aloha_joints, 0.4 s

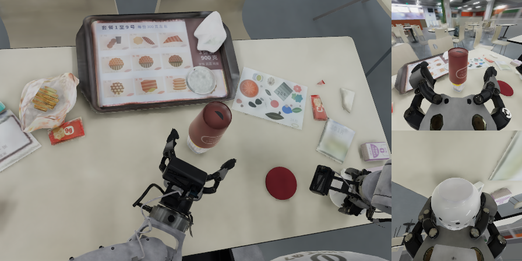R joints -1 -10 -38 -125 -44 3 65, 221 -365 37, 5 -20 -98, 87 -47 15, 99. L joints 63 -41 -4 -117 45 45 33, 337 52 210, 86 -50 6, -50 -87 1, 120. Camera 181 200 838, 27 -20 -94, -10 -98 18
[1.102, -0.718, -0.073, -2.039, 0.782, 0.778, 0.582, 1.00, -0.021, -0.181, -0.659, -2.180, -0.762, 0.052, 1.138, 0.82]

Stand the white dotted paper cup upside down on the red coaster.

[1.102, -0.718, -0.073, -2.039, 0.782, 0.778, 0.582, 1.00, 0.073, -0.060, -0.599, -2.303, -0.720, -0.038, 1.260, 0.48]
